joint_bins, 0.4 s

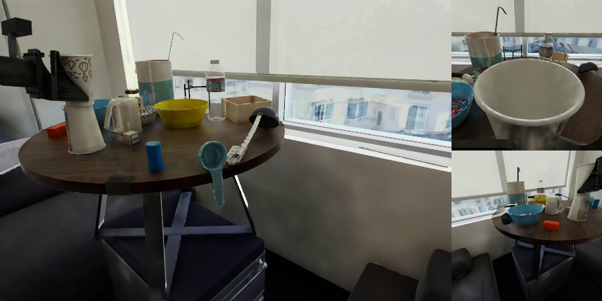R joints 17 73 29 32 19 3, 381 59 133, 98 -5 -21, -5 -100 2, 74. Camera 68 -608 240, 75 55 -37, 58 -81 -3

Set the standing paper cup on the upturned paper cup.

134 90 102 129 126 127 255
